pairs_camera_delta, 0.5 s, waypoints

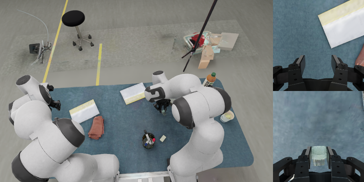R 197 142 1219, 19 78 59, 92 -35 18, 25. L -535 117 1063, 3 52 85, 99 -10 3, 45. Camera 1192, -2 -52 -85

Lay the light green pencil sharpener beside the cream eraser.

R: position x=+50 y=+125 z=-83 rotation rx=+1.5 ry=+7.7 rz=+14.7 grip=-25 | L: position x=+0 y=+0 z=+0 grip=+1
